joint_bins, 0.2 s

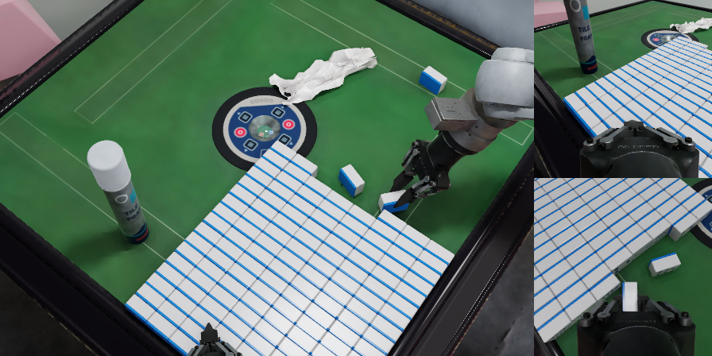R joints 6 2 -77 92 37 -11 -45, 358 -445 35, 21 36 -91, 85 -52 -1, 22. L joints 35 -53 54 -113 -65 19 -48, 411 -69 41, 65 -45 -61, -57 -82 0, 0. Camera 137 76 987, 36 -36 -86, -70 -72 0

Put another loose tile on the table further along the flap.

137 118 137 134 122 121 111 25 128 128 128 128 128 128 128 0
